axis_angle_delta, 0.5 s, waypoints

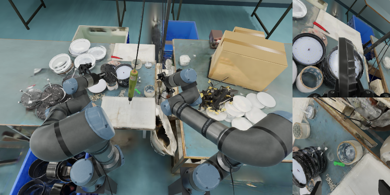R 547 -89 231, 43 37 -82, -63 -53 -57, 87. L 591 289 259, 77 -34 -54, 3 -83 56, 29. Camera -128 8 1072, 56 0 -83, 3 -100 3

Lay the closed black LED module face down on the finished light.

right position: 0.0 0.0 0.0; gripper: 8.8
left position: -0.2 8.6 -7.8; rotation: -0.52 -0.02 0.85 58.1; gripper: 0.0
